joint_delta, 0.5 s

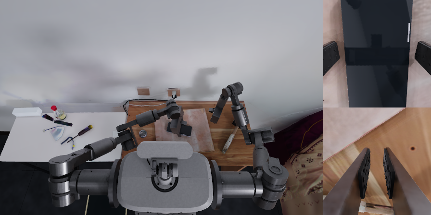R joints 150 -70 -117 -81 43 128 -37, 489 -335 76, 0 -1 -100, 90 -43 1, 15. L joints -129 -116 157 -66 -35 90 29, 430 -106 33, -6 -25 -97, -97 22 0, 94. Camera -123 -4 1251, 51 3 -86, 2 -100 -2

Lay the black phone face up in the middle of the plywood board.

R500498500500500501501498 L469534476394464582468500
